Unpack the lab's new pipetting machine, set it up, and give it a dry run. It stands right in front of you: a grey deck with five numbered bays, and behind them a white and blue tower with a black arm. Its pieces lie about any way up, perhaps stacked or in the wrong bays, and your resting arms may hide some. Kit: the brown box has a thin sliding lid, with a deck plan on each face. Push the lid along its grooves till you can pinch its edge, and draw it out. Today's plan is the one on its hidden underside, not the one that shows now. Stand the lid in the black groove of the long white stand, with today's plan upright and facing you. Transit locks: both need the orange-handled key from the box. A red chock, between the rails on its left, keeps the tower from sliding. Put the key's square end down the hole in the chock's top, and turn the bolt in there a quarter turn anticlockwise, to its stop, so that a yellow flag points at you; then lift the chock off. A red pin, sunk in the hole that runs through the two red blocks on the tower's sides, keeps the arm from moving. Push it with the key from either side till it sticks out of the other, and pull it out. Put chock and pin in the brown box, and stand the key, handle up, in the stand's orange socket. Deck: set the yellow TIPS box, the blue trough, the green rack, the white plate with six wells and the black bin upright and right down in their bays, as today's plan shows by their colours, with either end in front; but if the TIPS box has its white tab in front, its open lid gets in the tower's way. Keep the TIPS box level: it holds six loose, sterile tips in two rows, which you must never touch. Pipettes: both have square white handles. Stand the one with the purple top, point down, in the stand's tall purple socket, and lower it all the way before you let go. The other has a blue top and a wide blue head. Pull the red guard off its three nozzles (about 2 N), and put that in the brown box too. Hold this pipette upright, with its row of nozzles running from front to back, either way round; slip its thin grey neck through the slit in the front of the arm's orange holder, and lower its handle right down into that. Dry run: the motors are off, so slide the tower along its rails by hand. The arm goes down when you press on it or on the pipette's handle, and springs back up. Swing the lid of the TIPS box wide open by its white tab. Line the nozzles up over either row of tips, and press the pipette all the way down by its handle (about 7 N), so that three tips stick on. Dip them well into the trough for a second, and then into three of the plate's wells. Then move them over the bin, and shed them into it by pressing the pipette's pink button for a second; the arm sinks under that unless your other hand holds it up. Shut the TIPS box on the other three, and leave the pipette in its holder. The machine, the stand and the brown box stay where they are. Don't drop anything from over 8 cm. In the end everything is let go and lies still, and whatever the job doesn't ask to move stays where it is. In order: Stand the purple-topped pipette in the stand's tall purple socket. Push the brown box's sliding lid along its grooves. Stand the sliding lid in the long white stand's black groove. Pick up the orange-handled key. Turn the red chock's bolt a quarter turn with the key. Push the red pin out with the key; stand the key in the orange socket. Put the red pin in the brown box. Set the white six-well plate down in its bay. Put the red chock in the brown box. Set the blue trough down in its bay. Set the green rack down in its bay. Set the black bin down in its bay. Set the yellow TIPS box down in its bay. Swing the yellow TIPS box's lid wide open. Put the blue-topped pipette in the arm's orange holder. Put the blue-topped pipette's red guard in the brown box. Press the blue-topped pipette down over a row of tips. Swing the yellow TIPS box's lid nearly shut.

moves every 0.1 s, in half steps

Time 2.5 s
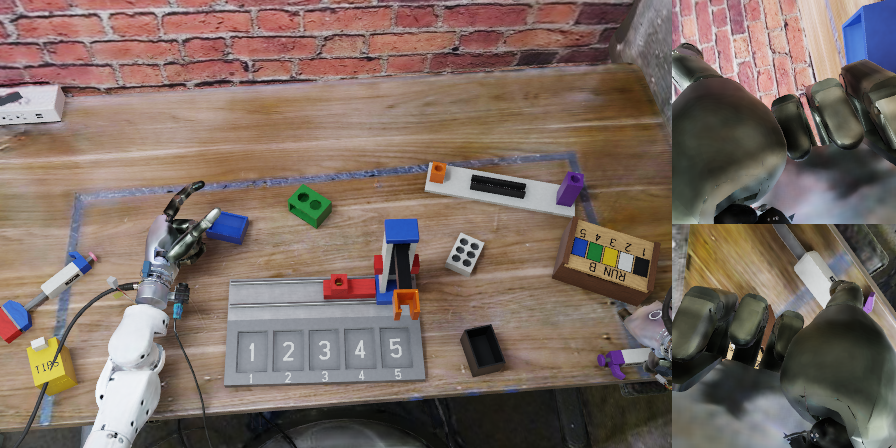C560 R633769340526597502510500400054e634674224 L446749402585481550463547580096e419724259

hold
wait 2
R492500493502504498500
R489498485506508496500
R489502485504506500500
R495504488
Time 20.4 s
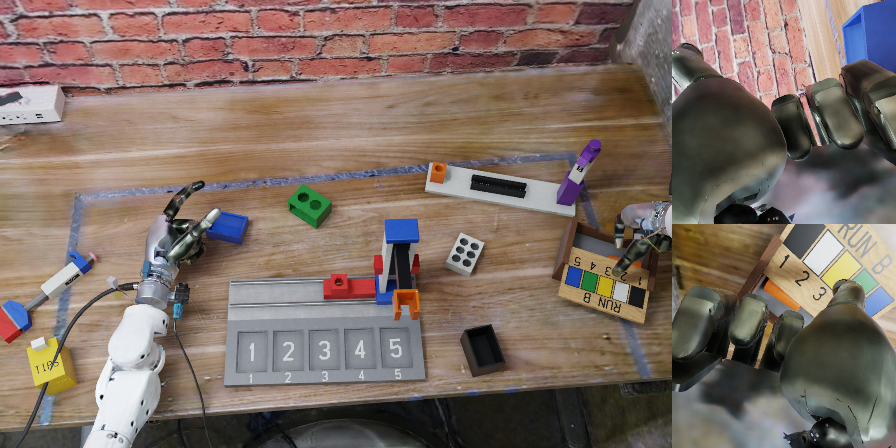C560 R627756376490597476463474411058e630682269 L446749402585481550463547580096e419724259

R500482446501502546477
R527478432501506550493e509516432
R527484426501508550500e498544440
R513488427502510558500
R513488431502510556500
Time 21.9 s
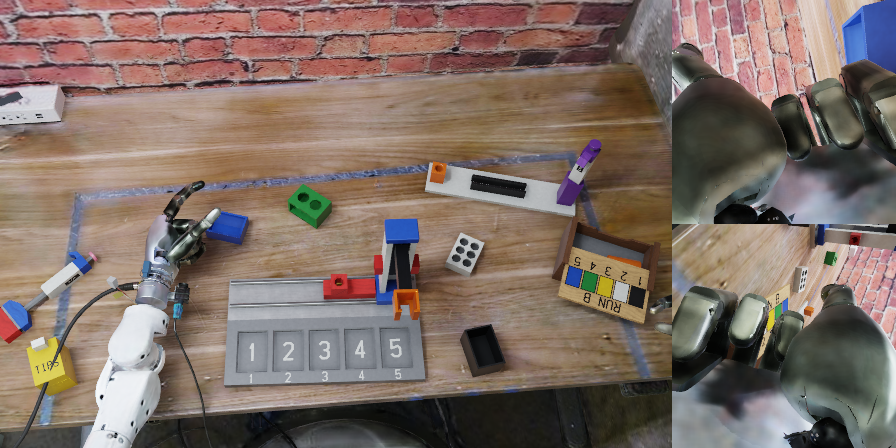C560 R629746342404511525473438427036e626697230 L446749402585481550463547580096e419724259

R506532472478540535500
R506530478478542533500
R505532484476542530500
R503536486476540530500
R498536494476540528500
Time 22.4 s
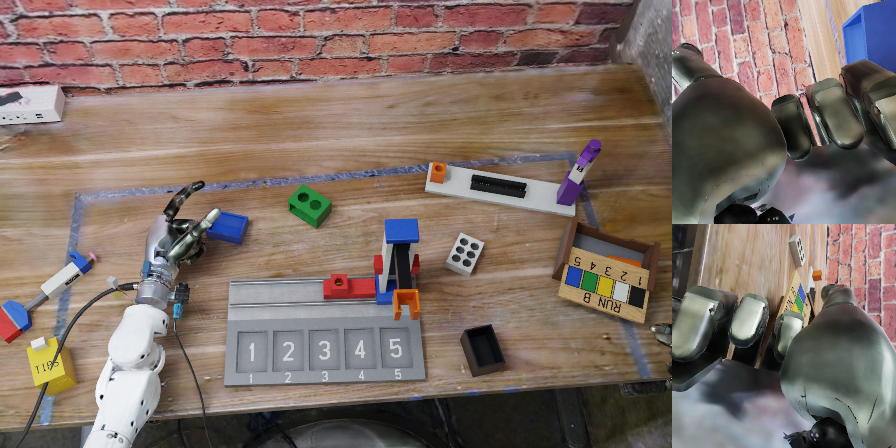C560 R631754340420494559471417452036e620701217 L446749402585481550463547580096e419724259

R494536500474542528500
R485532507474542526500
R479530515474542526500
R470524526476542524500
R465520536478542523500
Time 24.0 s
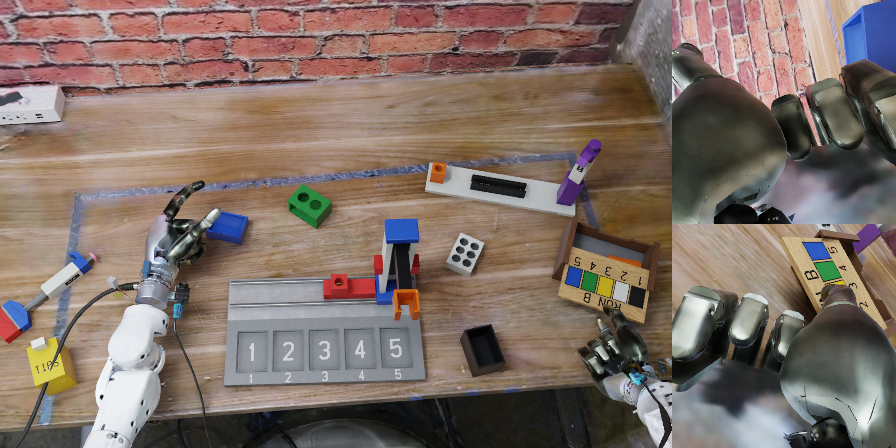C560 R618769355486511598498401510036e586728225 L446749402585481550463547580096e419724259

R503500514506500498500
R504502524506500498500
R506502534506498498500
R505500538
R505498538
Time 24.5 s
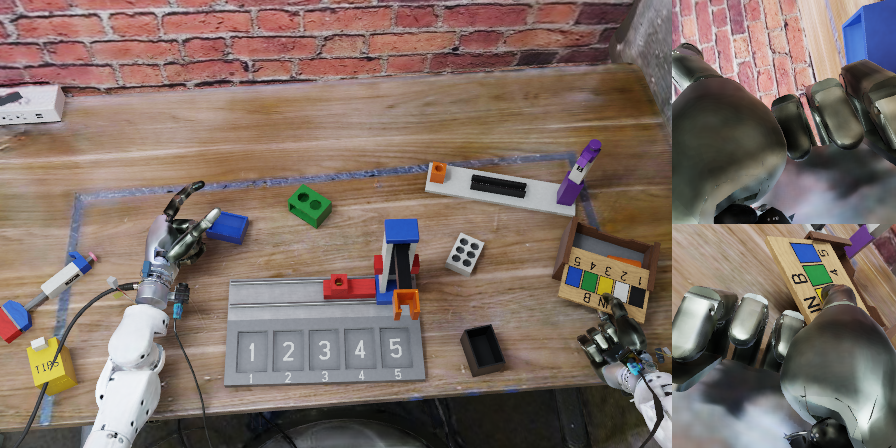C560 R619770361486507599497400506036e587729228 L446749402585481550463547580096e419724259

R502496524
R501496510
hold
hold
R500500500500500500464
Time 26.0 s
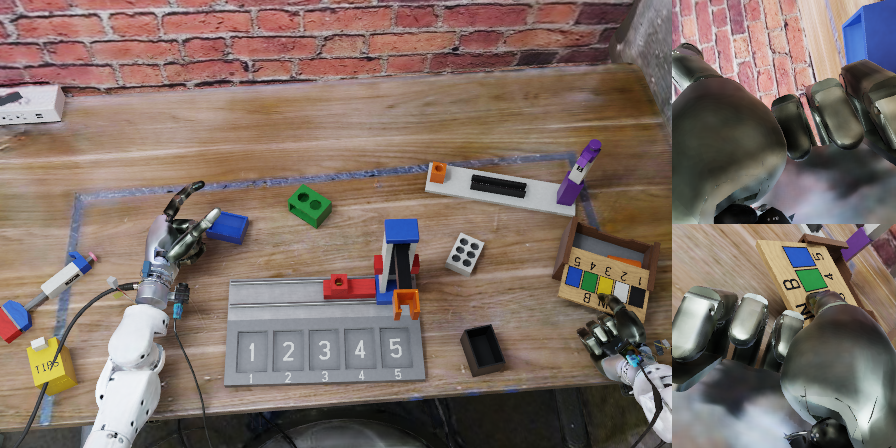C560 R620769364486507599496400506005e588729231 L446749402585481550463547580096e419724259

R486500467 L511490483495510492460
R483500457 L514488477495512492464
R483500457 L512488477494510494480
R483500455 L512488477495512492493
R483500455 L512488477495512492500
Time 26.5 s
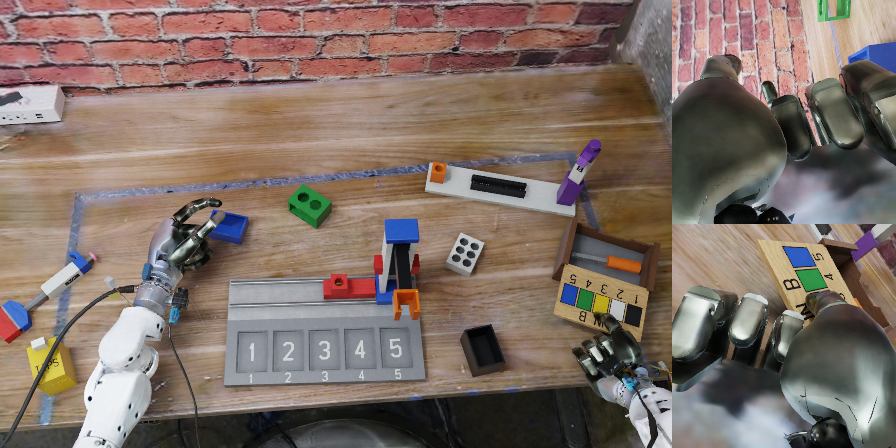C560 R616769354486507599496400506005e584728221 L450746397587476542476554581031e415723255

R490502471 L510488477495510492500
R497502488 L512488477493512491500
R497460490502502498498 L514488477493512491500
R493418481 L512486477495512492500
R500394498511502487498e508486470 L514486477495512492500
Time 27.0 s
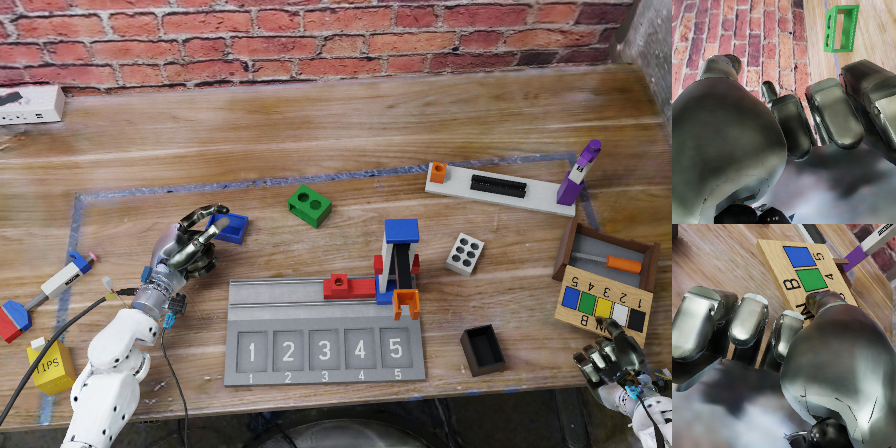C560 R613762350486506599497400505005e583727216 L453743392589471535488559580031e411722252

R511392517518506477498e508490478 L512488477495510492500
R506390530522506475498 L512488477495510492500
R500390536522504475498 L512488477495512492500
R503388540524506476498 L512488477495512492500
R503384542524506476498 L511486479495512492500
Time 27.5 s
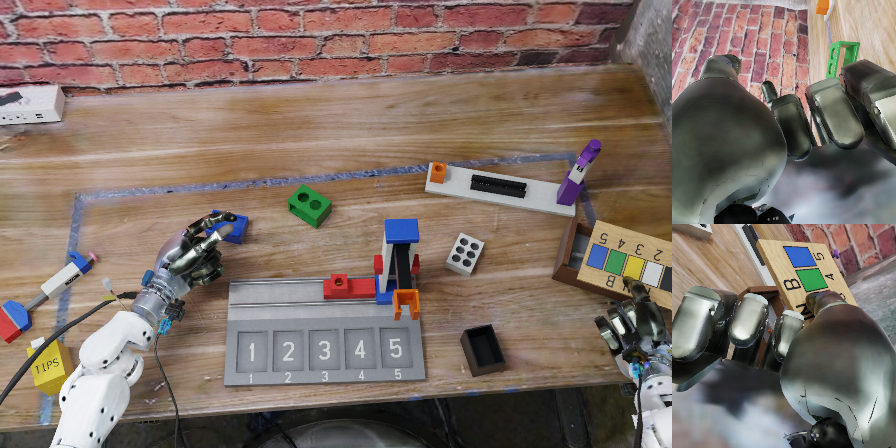C560 R617733358492490599473404488005e582726216 L456740386590465527502564577031e408720249

R497384542526504476498e501508520 L514488477495512492500
R495384540528504474498e503506520 L512488477495510492500
R479386537530502468498 L512488477493510491500
R466388534532500466498 L514488477493512491500
R448394528537496464498 L514486477495512492500
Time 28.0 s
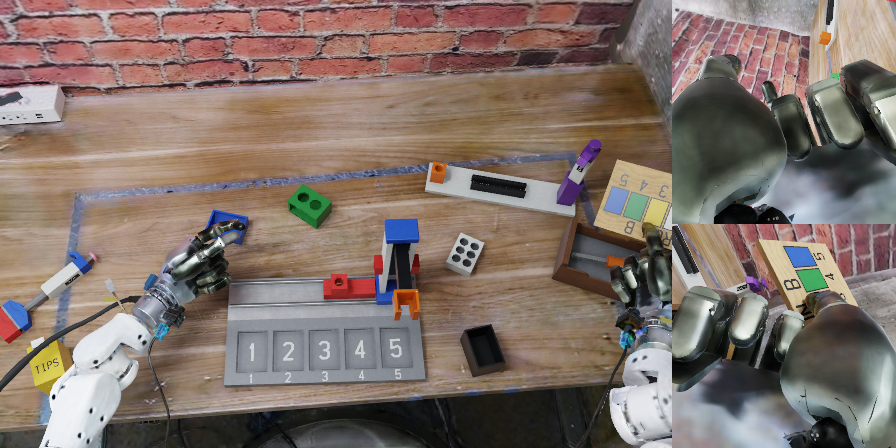C560 R616705366490467594446423467005e581728219 L460737380589459520515568572031e405718248

R442398526539496463498 L511486479495512492500
R436408524537494462498 L511488479495512492500
R436410524537494462498 L511488479495512492500
R436412522537494462498 L513486479495510492500
R436416520537494462498 L513486479495510492500
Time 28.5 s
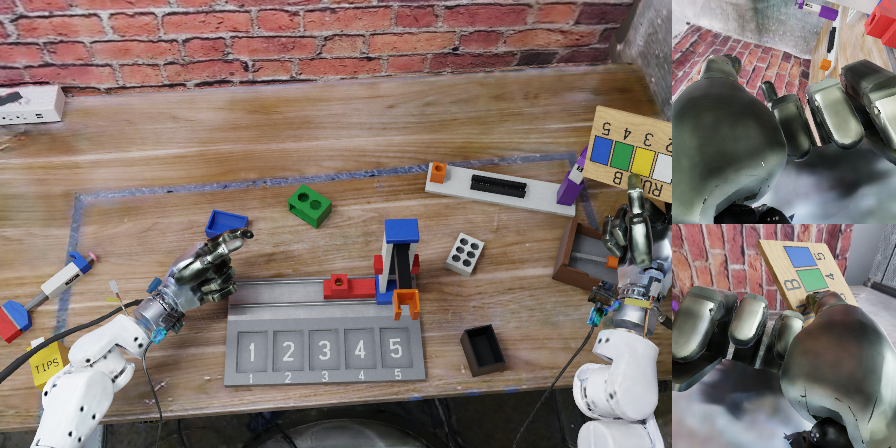C560 R603682371473446580427457447005e581729222 L463734376587453515526570567031e404717248

R433428513537494460498 L514486477495512492500
R431436507537494460498 L512488477495512492500
R426448503535494460498 L511486479495512492500
R426452499535496458498 L513486479495512492500
R424454497537496458498 L513486479495512492500
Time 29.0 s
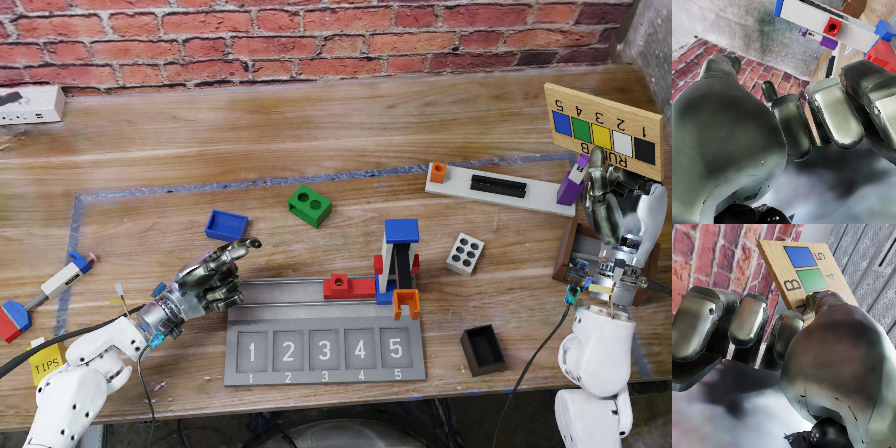C560 R586666371448439559422505437005e583731233 L466731370584447508538570560031e402715248

R426454495537494458498 L515486479495512492500
R426456495535494458498 L515486479495512492500
R428458493535494458498 L515486479495512492500
R429466489535494456498 L515486479495512492500
R429474487533496454498 L518486477495512492500
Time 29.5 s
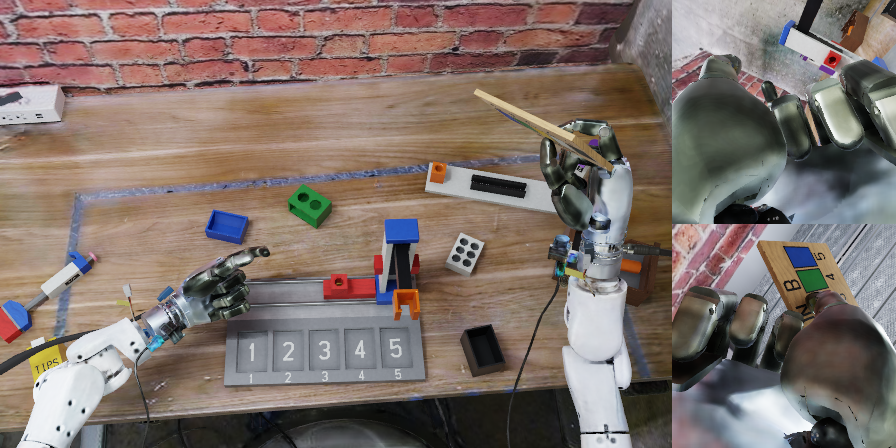C560 R564656367421451536440557444005e589729251 L470728364580440503551569551031e401714249

R431484483529496454498 L518486477495512492500
R431490479529494454498 L516488477495512492500
R432498475527494452498 L515488479495512492500
R432502475528496450498 L515488479495512492500
R434508473528496450498 L515488479495512492500
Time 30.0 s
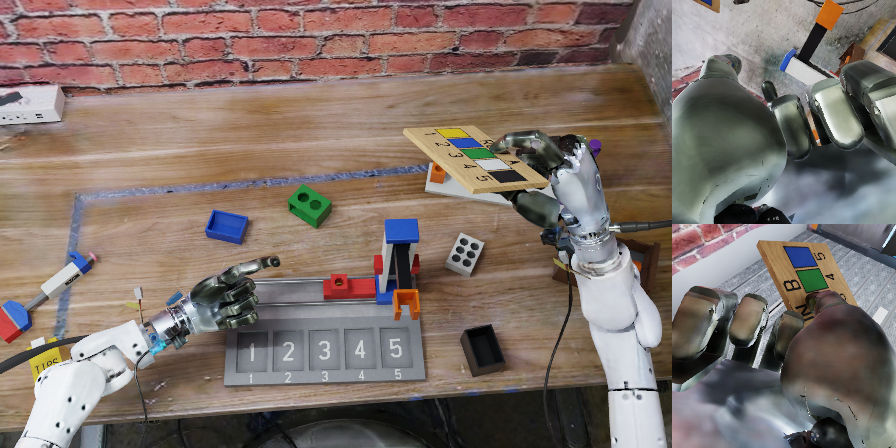C560 R547657361405479524470586457005e596725262 L473725359575434498560568543031e400714249

R436512474525496452498 L513488479493512491500
R436520475525496452498 L513488479493512491500
R434528475528496450498 L513488479495512492500
R434536475528496450498 L515488479495512490500
R434540475525496452498 L513488479493512489500
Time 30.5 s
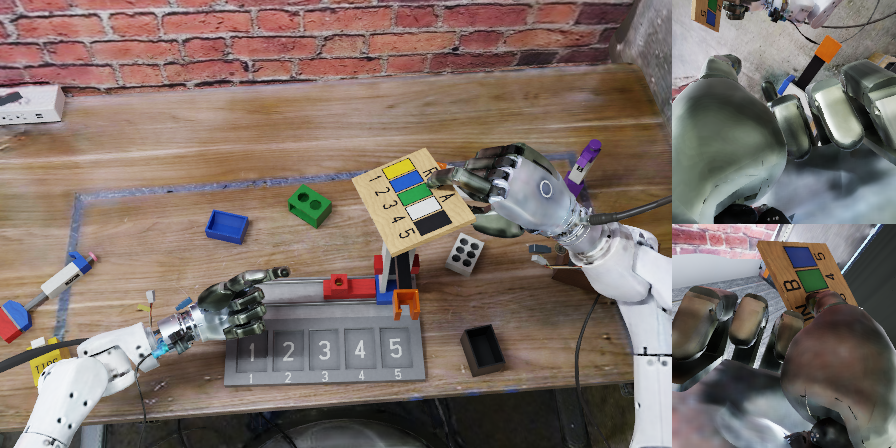C560 R527667355405522520518596479005e602718272 L477721353568427494570564531031e400713251

R434546475525496452498e528468524 L515490479493510491500
R432550475527496452498e532464524 L515490479495510492500
R432550473526494450498 L516488477495512492500
R430550473526494450498 L516488477495512490500
R428550475526496450498 L515486479495512490500
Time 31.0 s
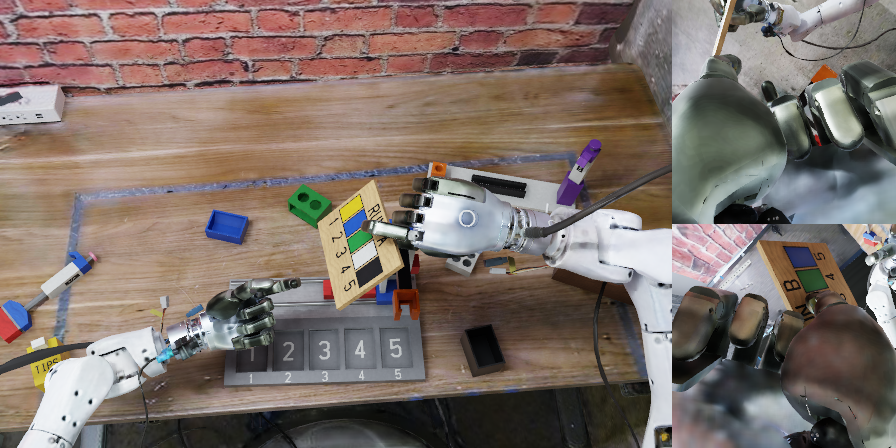C560 R512681350420554525556583498005e608711278 L480718348562422492577560522031e401713252

R428550473526494450498e524454536 L515488479493512491500
R426552473528494450498e525446544 L515488479493512491500
R428556473528494448498 L515488479495512492500
R453530479516496469498 L511492487496508494500
R481500491507496492498 L504496496
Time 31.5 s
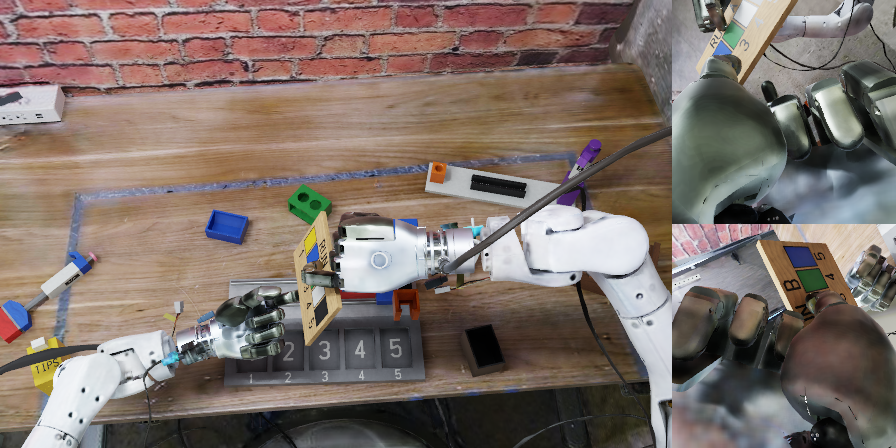C560 R496694344445576535583554514005e611702288 L483716343556418490583555512031e401714253

R498494502
hold
hold
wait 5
L510488499500502498500
L518478495500504496500
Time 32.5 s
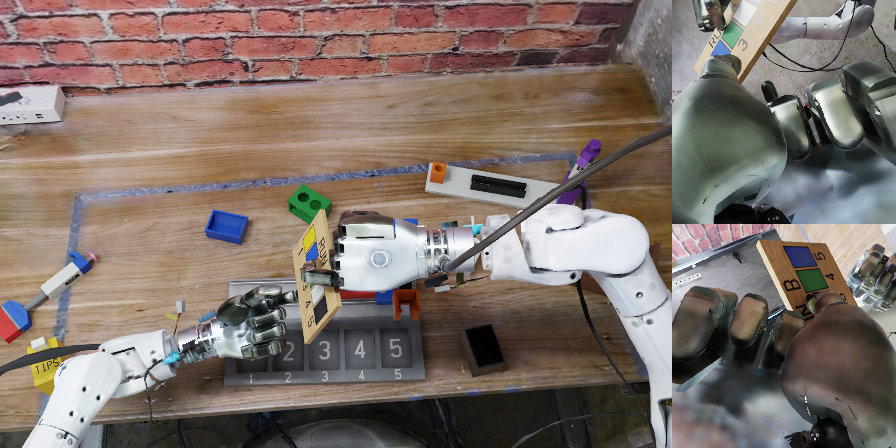C560 R496694344445576535583554515005e611701288 L484715343555417490584554511031e402714253

L526466494
L529462492500502496500
L525460492
L523464492
L512478495
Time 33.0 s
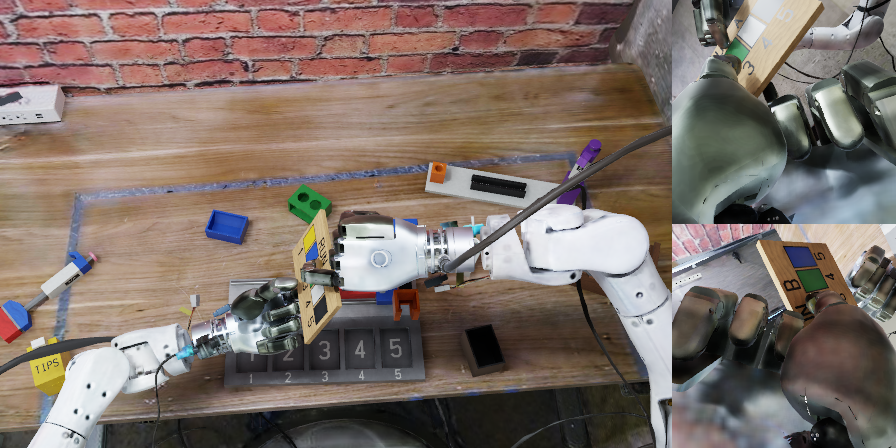C560 R496694344445576535583554515005e611701288 L490706342553416490585552510031e402715253

L504492496
hold
hold
L500500500500500502468
L500500500500500502468
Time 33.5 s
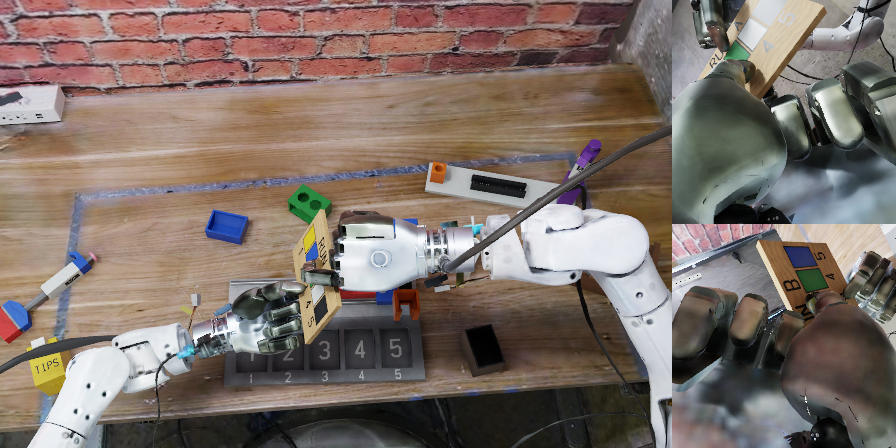C560 R496694344445576535583554515005e611701288 L491706342553416490585552510006e402715253

L500498500500500500494
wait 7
R500500500500500500530
R500500500500500500530
R500500500500500500519
hold
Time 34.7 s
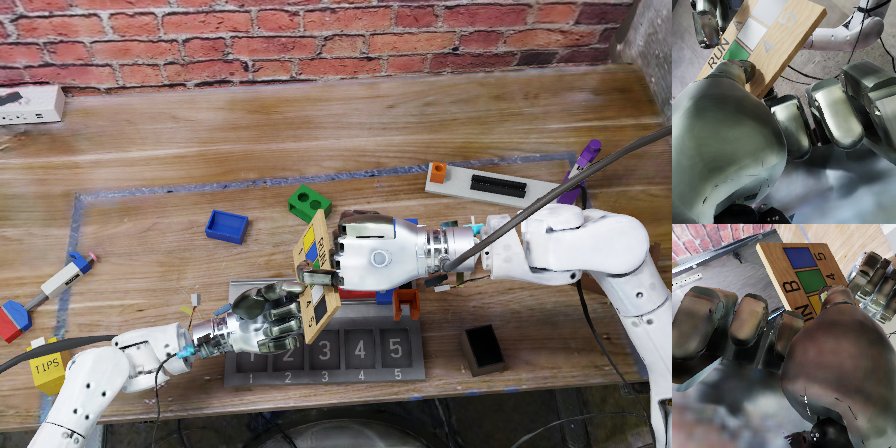C560 R496693344445575535583554515030e611701288 L491706342553416490585552510005e402715253

hold
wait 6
R515480491
R529458480
R541450481
R543452483
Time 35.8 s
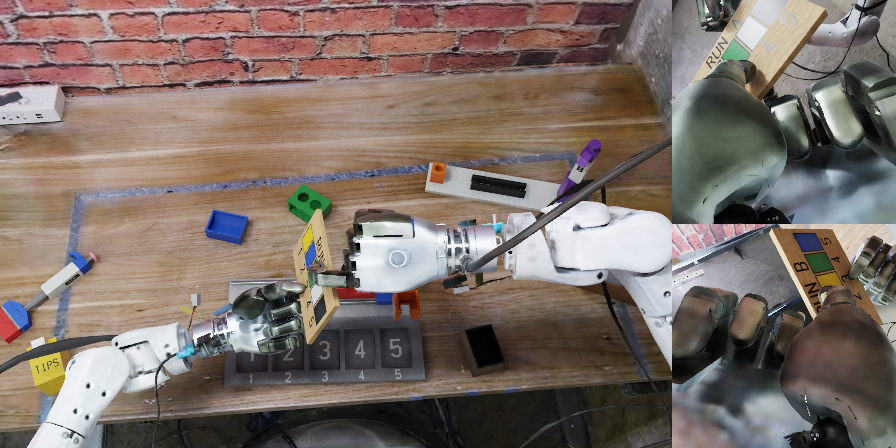C560 R501685339443575534582555515030e615697286 L491706342553416490585552510005e402715253

R528474494
R514494503
R504502502
hold
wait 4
R535486512487504507500 L505496508517488511498
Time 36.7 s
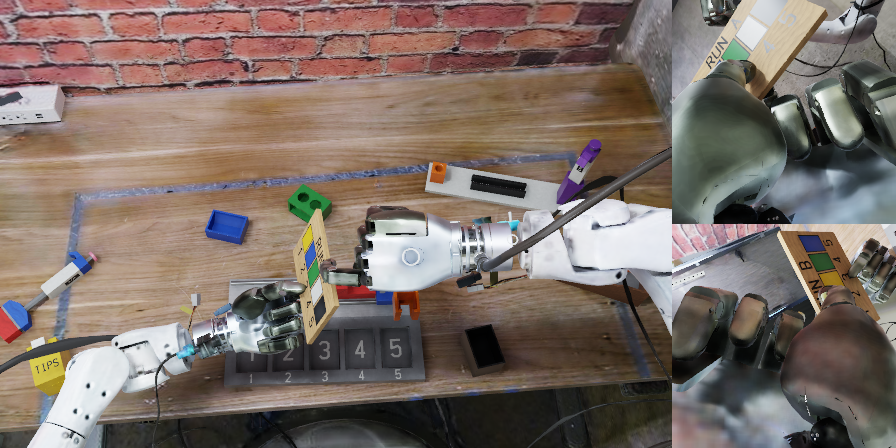C560 R504682339443575534582555514030e619693284 L491706342555417489584553512005e402715252

R573470523475506516500 L513492517533478522498
R598468539469510518500 L515486519538472525498
R600470539469512518500 L515486517540472525498
R598472539469512518500 L515488515540472525498
R598474537467510518500 L515486517539472523498
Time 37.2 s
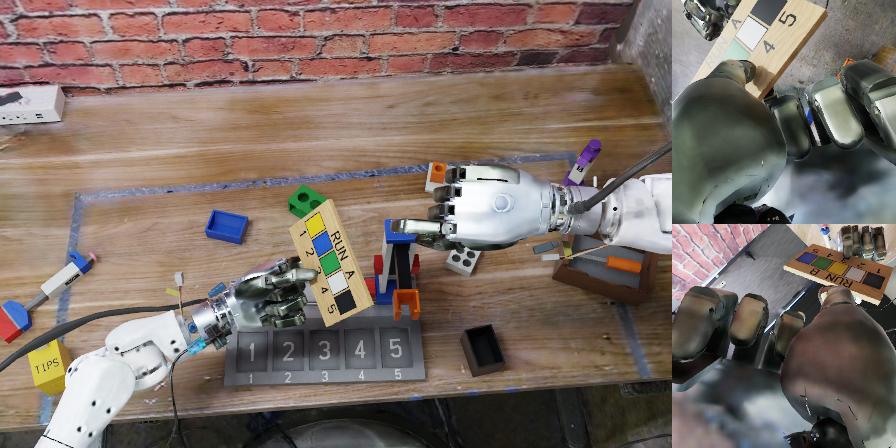C560 R526672345432571518571570492030e626686278 L494704348576438479563560550005e402715247

R598476539465510520500e528446478 L517484517539474523498
R597478541463512519500 L517486517539474523498
R597484541459512519500 L517484517541472523498
R595488541458512521500 L517484517539472523498
R581502542458512521500e504486496 L517484515539474523498
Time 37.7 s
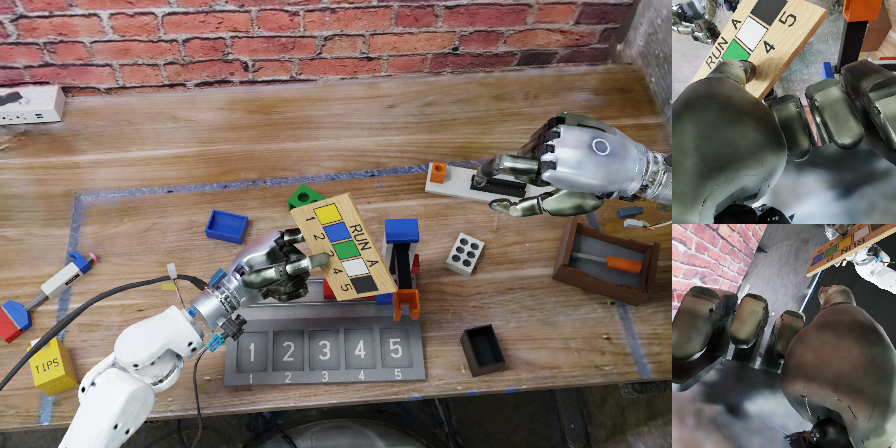C560 R548663354418557502552576462030e631675274 L498701353592465483533547582005e403717243

R565510539456512521500e500502496 L519486513539474523498
R540524535456510523500 L521488513539474523498
R522536534456510523500 L521488513539474523498
R500550528456510523500 L521488515539474523498
R486560525456510523500e496542474 L523486516537474521498
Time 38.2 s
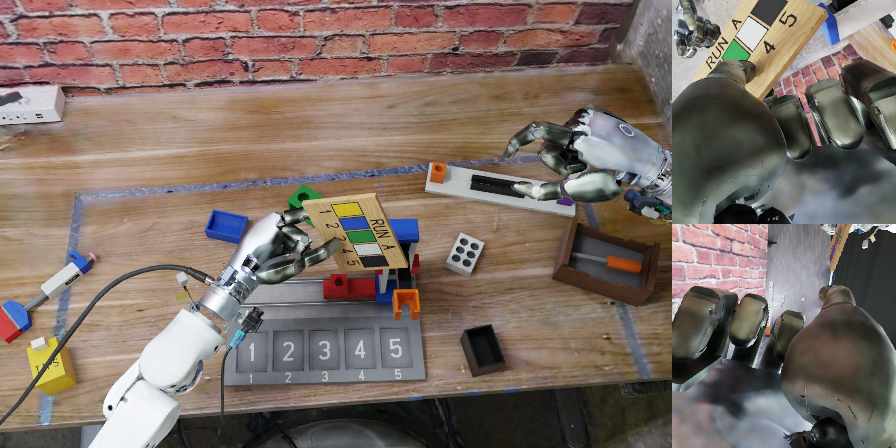C560 R555668363407536493531566431030e631677271 L502698358600491500502518598005e406720242

R463572519456508523500e492560469 L523486516537474521498
R447576516458508527500 L523484516539474523498
R433578511460508525500 L523484518539474523498
R427582509462506523500 L523484518539474523498
R423582507464506524500e473572482 L523486518539474523498
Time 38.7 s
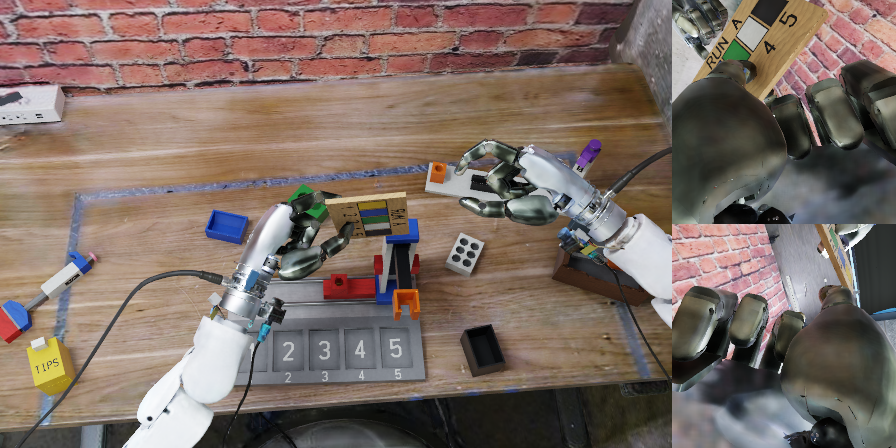C560 R544683368402516492515546412030e629688266 L506695362597508522479484597005e411723244

R423580509466506524500e467576486 L521490519539474523498
R452544503481504515500 L515494511521486511498
R480514497494500506500 L508498505
R498496500
hold
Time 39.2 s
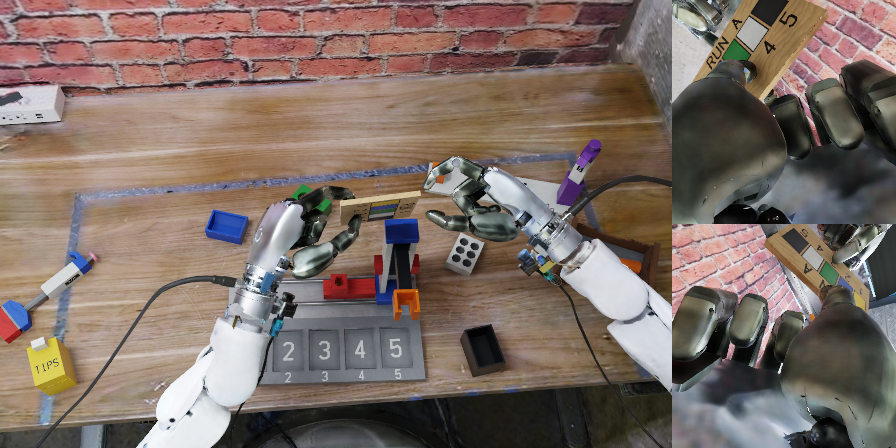C560 R534693369400505493509533406030e625697264 L508694365593512535471466590005e414724246

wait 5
R484502495502504502500
R471504490502510506500
R459504485500510506500
R455506487500506504500
R454502493
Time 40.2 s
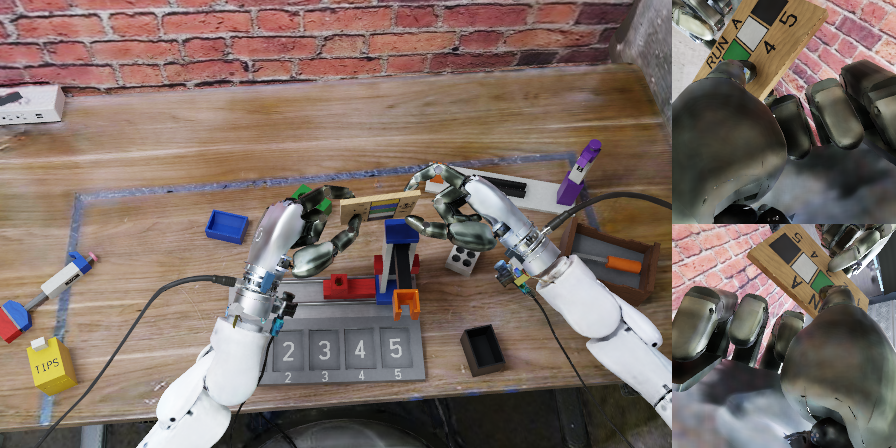C560 R526694367400503499502535406030e624700262 L508694365593512535471466590005e414724246

R456500497
R474496498
R492494499
hold
hold
hold
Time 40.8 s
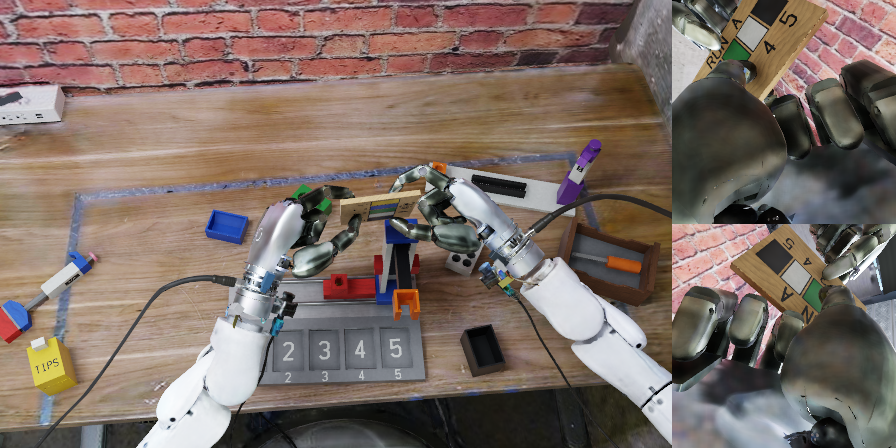C560 R522694367400502499502535406030e622702263 L508694365593512535471466590005e414724246

R500500502500502500469
R500500502500502500469
R500500500500500500495
hold
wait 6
L500500500500500500530
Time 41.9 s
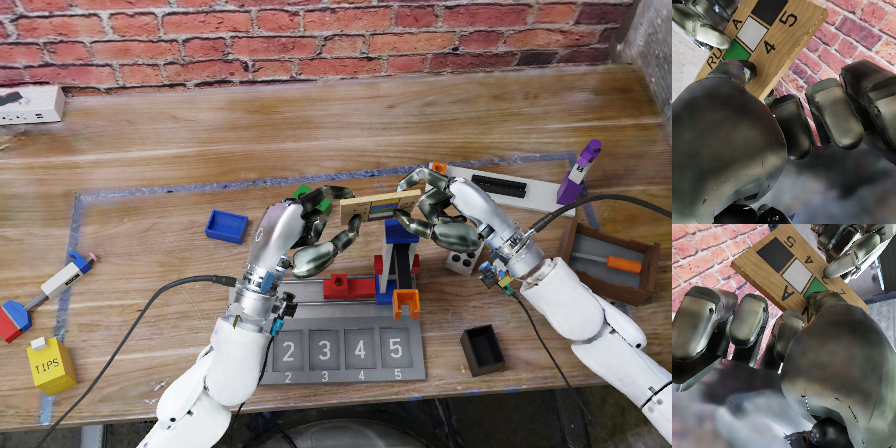C560 R522694367400502499501535406006e622702263 L508694365593512535471466590008e414724246

L500500500500500500530
L500500500500500500519
hold
hold
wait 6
L475498490
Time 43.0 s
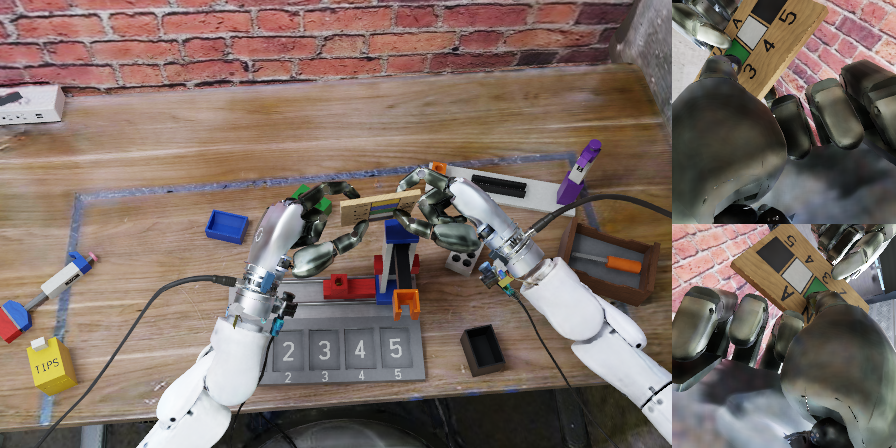C560 R522694367400502499501535406006e622702263 L508694365593512535471466590029e413724245

L449494480
L434494475
L434494473
L461498483
L486502493
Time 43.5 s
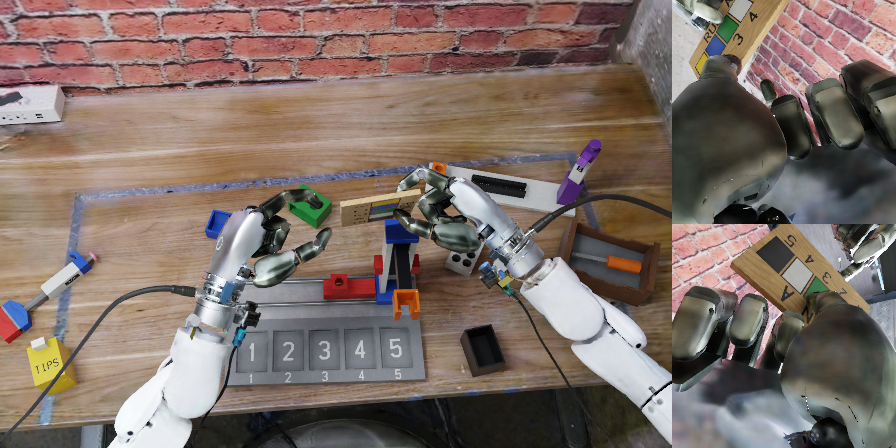C560 R522694367400502499501535406005e622702263 L496692361593512535471466589029e406719239

L500502496
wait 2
R513496545497504490498 L468508496499500520500
R524494590495508480498 L438518494497500540500
R547504609494512468498 L418520496499496550500
R557516604493514461498 L420522496499496550500
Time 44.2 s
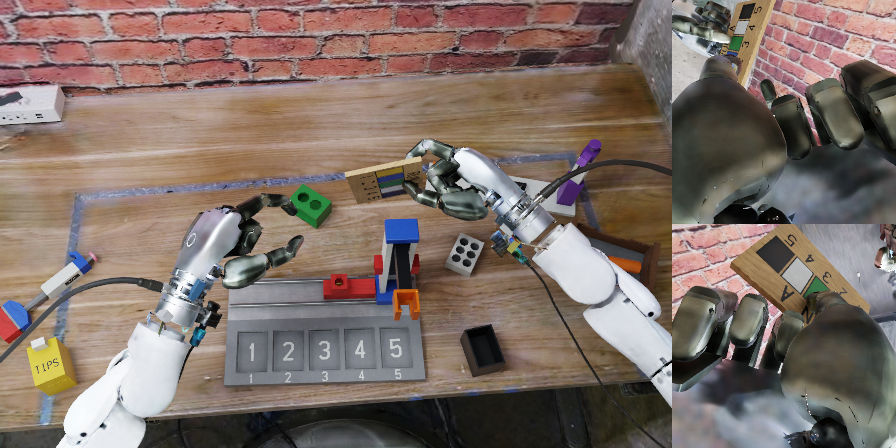C560 R527696382402518504501529404005e623698269 L484696360586536535480461590029e394707235

R568538593493516455498 L422524495499498548500
R571550581493516453498 L420526494499498548500
R573556575489518453498 L420526494497496548500
R573556575489518453498 L420526494497496550500
R573554575491516453498 L420524494497496550500
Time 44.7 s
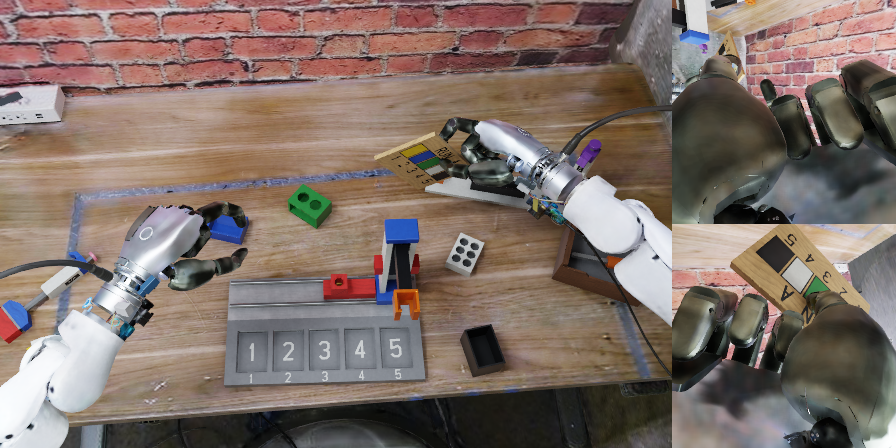C560 R544712401419557514498521402005e625688277 L465702358563569535496458591029e383688230

R571552575491516453498 L420524494497496548500
R571550577491518455498 L418522496497496546500e498484476
R565548577491518455498 L420522496497496546500e499490482
R563550577489516455498 L418518498499496544500
R559548576489516457498 L420516498499496546500
